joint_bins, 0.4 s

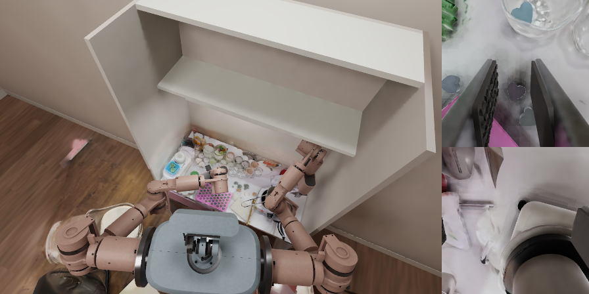R joints 150 -106 -53 -82 132 -123 -128, 422 -420 131, 0 1 -100, -100 2 0, 82. L joints 26 115 -2 -51 -41 91 -107, 493 46 35, 35 20 -92, 49 -87 0, 21. Camera -103 -38 1274, 54 2 -84, 7 -100 2

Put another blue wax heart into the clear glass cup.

128 128 128 128 128 128 128 255 128 128 143 131 119 117 122 68
